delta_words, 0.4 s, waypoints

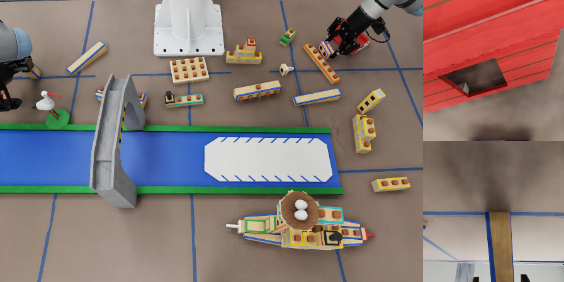R -585 714 612, -1 50 86, -100 7 -5, 49. L 486 777 758, -41 91 -11, 27 0 -96, 64. Camera 791, 4 91 42, 100 -5 0

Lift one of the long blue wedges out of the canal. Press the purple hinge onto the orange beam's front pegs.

R up 20 near 34 tipaway 0 open 1 L up 19 tipaway 0 close 40
